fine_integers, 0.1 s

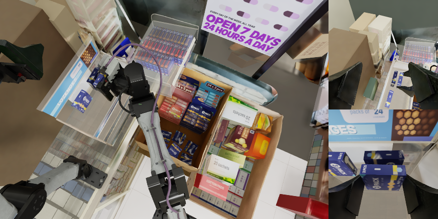R 347 256 586, -2 99 -16, 100 2 -3, 68. L 256 315 875, 94 33 -8, 34 -94 0, 87. Camera 159 -87 1228, 27 13 -95, 43 -90 0
34710,25632,58574,-13267,-13123,-10915,6753,25557,31459,87519,-21216,-3684,-19591,8700

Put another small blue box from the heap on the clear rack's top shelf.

34797,25656,59345,-13070,-13110,-11193,6374,25553,31455,87522,-21213,-3668,-19602,8700
